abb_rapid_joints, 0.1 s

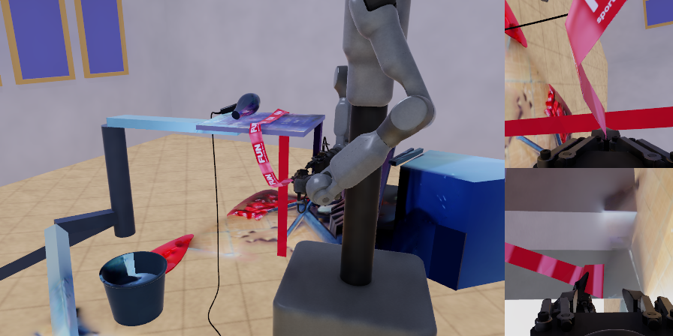R joints -42 49 -80 65 130 11 -65, 215 -19 -225, 40 91 -8, 0 -9 -100, 54. L joints 86 -68 -22 -72 -57 28 51, 256 84 -218, 54 -82 -21, -1 -25 97, 2. Camera -26 1502 277, 28 -91 -30, -96 -29 -1
T_ROB_R: MoveAbsJ [-41.6,49.1,-79.8,65.4,129.9,11.0,-65.2], vmax, fine, tool0;
T_ROB_R: g_MoveTo 53.9;
T_ROB_L: MoveAbsJ [85.5,-68.2,-21.6,-72.2,-57.4,28.0,51.1], vmax, fine, tool0;
T_ROB_L: g_MoveTo 2.2;

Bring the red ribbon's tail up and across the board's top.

T_ROB_R: MoveAbsJ [-40.9,51.1,-79.4,65.7,130.3,11.0,-62.5], vmax, fine, tool0;
T_ROB_R: g_MoveTo 49.0;
T_ROB_L: g_MoveTo 0.0;
